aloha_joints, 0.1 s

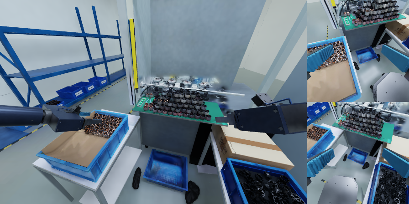R joints 99 77 125 119 136 -37 -127, 387 -248 536, 75 11 -65, 14 -99 0, 92. L joints -43 28 27 -135 -73 43 -51, 537 282 423, 67 -47 -57, -57 -82 0, 92. Torso joints 491. Base. Camera 143 0 738, 86 -1 -51, -1 -100 0
[-0.758, 0.484, 0.465, -2.348, -1.273, 0.749, -0.887, 1.00, 1.732, 1.344, 2.182, 2.080, 2.377, -0.650, -2.213, 1.00, 0.491, 0.000, 0.000, 0.000]

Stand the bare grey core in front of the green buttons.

[-0.758, 0.484, 0.465, -2.348, -1.273, 0.749, -0.887, 1.00, 1.732, 1.344, 2.182, 2.080, 2.377, -0.650, -2.214, 0.99, 0.491, 0.010, -0.001, 0.001]
